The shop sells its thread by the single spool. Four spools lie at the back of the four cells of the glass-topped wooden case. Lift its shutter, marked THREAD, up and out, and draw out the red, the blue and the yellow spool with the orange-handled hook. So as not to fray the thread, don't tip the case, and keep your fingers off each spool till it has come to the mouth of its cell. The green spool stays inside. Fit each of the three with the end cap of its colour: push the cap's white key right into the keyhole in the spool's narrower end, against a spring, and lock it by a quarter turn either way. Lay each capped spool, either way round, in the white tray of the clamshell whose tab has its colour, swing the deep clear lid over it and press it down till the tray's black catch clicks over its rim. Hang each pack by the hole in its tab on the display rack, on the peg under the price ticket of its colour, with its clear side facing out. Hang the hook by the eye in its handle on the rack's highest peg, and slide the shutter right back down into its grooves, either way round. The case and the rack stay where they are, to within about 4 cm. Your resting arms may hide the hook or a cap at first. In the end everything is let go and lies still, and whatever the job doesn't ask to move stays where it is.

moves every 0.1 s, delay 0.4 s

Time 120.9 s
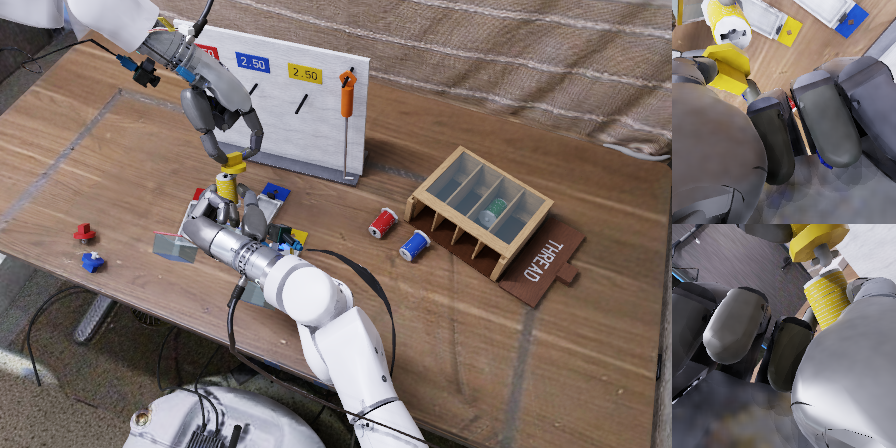C557 R456673380498511599600501502029e525649244 L459658385491586449564544563024e364566351

R488500503501504498490e501499510 L487498507501485509490
R490500503500503497490 L489498505501487508490
R494499503500503498490 L493498504501491505490
R493498502500502499490 L494499503500493504490e501497499
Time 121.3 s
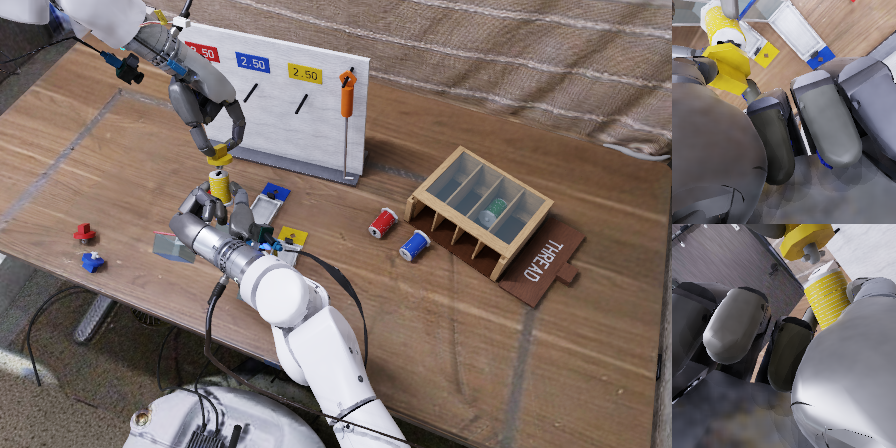C557 R452673381505511599600497495029e523651245 L453658388493585447542551575024e363558348

R494499502500502499490e502497508 L494499503500493504490e501499499
R494499503501502499490e504496510 L496499502500493504490
R495499503501502498490 L496500501500493504490
R497500502 L498498501500495502490
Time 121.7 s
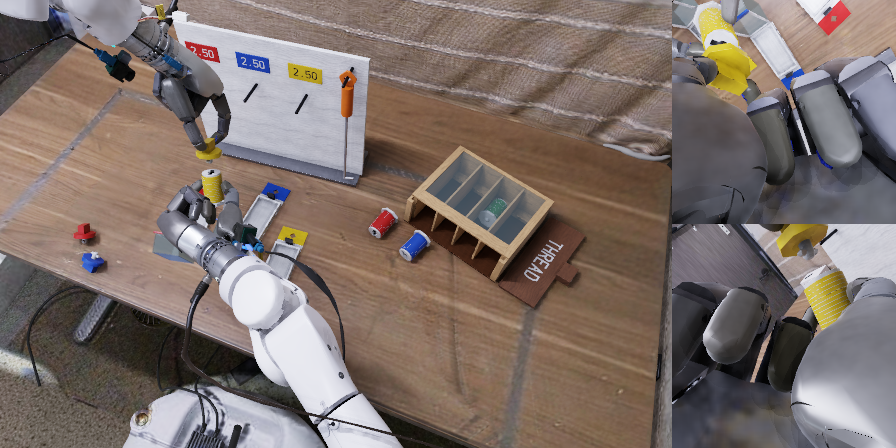C557 R449674382510511599599494490029e523651247 L449657391493584447523553581024e365554346

R497497502 L501500499
R499495503e506493508 L502503498
R500496503e506493507 L501503497
R501497502 L501502498
